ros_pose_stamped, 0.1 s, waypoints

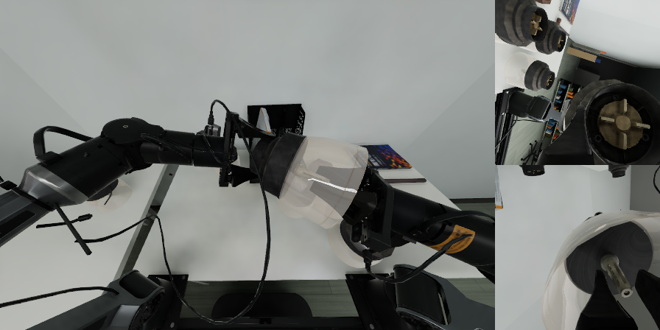R 140 -77 347, 53 85 0, -84 52 13, 35. L 205 17 348, 14 -95 -27, 31 -21 92, 74. Camera 1 40 539, 68 3 -73, 0 -100 -3
right_pose: {position: {x: 0.1400, y: -0.0772, z: 0.3467}, orientation: {x: -0.301, y: 0.639, z: 0.385, w: 0.593}}
right_gripper: {position: 0.0355}
left_pose: {position: {x: 0.2049, y: 0.0165, z: 0.3484}, orientation: {x: 0.778, y: 0.169, z: -0.042, w: 0.603}}
left_gripper: {position: 0.0744}

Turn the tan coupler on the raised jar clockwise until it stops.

right_pose: {position: {x: 0.1422, y: -0.0790, z: 0.3478}, orientation: {x: -0.299, y: 0.640, z: 0.378, w: 0.598}}
right_gripper: {position: 0.0364}
left_pose: {position: {x: 0.2068, y: 0.0175, z: 0.3492}, orientation: {x: 0.777, y: 0.167, z: -0.037, w: 0.605}}
left_gripper: {position: 0.0578}
